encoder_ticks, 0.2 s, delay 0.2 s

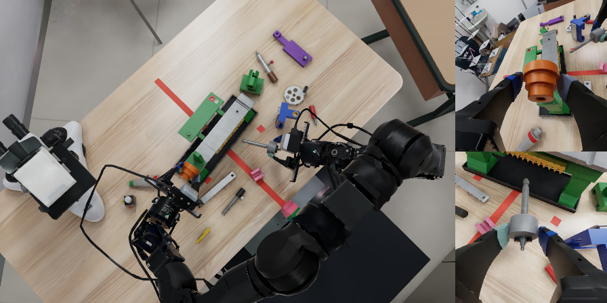R joints -22 29 -29 92 10 -5 5, 214 -77 75, 72 39 -58, 52 -85 6, 36. L joints -37 -58 62 66 2 -26 -57, 304 144 204, 33 -90 -28, -87 -17 -45, 44. Camera 67 239 1402, 17 -16 -97, -69 -72 0
1793,2376,1716,3100,2163,1992,2103,36,1632,1393,2748,2796,2065,1757,1402,44

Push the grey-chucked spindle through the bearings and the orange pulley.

1850,2445,1703,3131,2134,2079,2116,25,1574,1498,2770,2720,2108,1742,1425,32
